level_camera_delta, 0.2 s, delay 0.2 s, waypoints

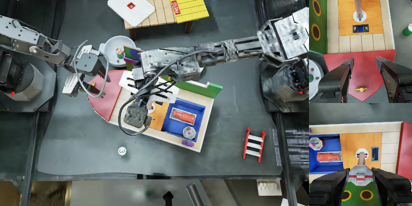R -7 661 222, 0 100 -1, -94 0 35, 38. L -147 680 264, 62 76 -21, -32 0 -95, 35. Camera 825, 1 95 30, 100 -1 0

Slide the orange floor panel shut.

R497516499500500499489 L500500500500500500499
